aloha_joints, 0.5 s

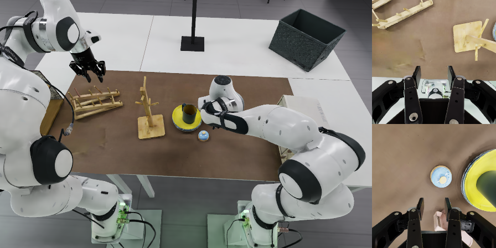R joints -6 -9 36 -135 8 128 -110, 413 -130 129, 0 0 -100, 68 73 0, 41. L joints -9 -17 8 -103 2 86 0, 451 424 402, 0 0 -100, 4 -100 0, 50. Camera -183 -1 1040, 55 1 -84, 4 -100 2
[-0.162, -0.295, 0.147, -1.804, 0.032, 1.498, -0.002, 0.57, -0.098, -0.163, 0.636, -2.351, 0.135, 2.236, -1.913, 0.47]

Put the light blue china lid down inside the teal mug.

[-0.162, -0.295, 0.147, -1.804, 0.032, 1.498, -0.002, 0.57, -0.100, -0.059, 0.688, -2.344, 0.062, 2.314, -1.813, 0.47]
